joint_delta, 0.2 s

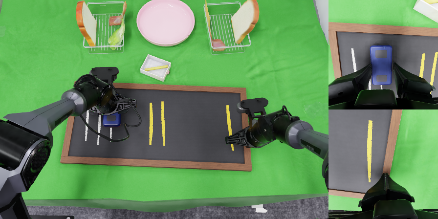R joints 14 98 -38 -6 26 11, 267 -250 28, 14 2 -99, 13 -99 0, 0. L joints -23 115 -67 7 35 -32, 370 158 34, 21 0 -98, 1 -100 0, 52. Camera 13 6 871, 39 -1 -92, -1 -100 1

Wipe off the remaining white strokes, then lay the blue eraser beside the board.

R500506502490497510500 L460447615530452430460
